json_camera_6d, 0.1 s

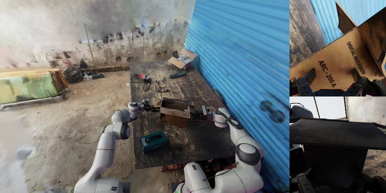R 441 198 1178, -95 1 32, 25 -58 78, 88. L 170 145 1234, 98 12 -17, -10 -47 -88, 88. Camera 1149, -2 -70 -72
{"right": {"position": [0.441, 0.198, 1.178], "rotation": [-0.194, -0.817, -0.543, 0.253, -0.576, 0.777], "gripper": 0.088}, "left": {"position": [0.170, 0.145, 1.234], "rotation": [0.191, -0.873, 0.449, -0.096, -0.472, -0.876], "gripper": 0.088}}

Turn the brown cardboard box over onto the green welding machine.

{"right": {"position": [0.409, 0.185, 1.178], "rotation": [-0.093, -0.932, -0.351, 0.185, -0.362, 0.914], "gripper": 0.088}, "left": {"position": [0.190, 0.154, 1.222], "rotation": [0.222, -0.716, 0.662, -0.033, -0.684, -0.728], "gripper": 0.088}}
